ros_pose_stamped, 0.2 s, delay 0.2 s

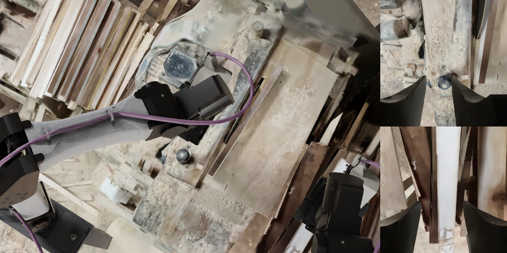R 303 -200 423, 50 3 -87, -3 -100 -6, 55. L 325 118 447, 44 -2 -90, -3 -100 1, 33. Camera 73 -29 1392, 25 15 -96, 52 -86 0
right_pose: {position: {x: 0.3027, y: -0.2002, z: 0.4225}, orientation: {x: -0.966, y: 0.024, z: -0.257, w: 0.024}}
right_gripper: {position: 0.0553}
left_pose: {position: {x: 0.3251, y: 0.1184, z: 0.4466}, orientation: {x: 0.974, y: -0.012, z: 0.226, w: 0.006}}
left_gripper: {position: 0.0334}

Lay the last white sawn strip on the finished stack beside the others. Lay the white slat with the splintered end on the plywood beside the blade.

right_pose: {position: {x: 0.2986, y: -0.1995, z: 0.4089}, orientation: {x: -0.969, y: 0.024, z: -0.246, w: 0.017}}
left_pose: {position: {x: 0.3250, y: 0.0548, z: 0.4520}, orientation: {x: 0.971, y: -0.006, z: 0.238, w: 0.023}}
left_gripper: {position: 0.0342}
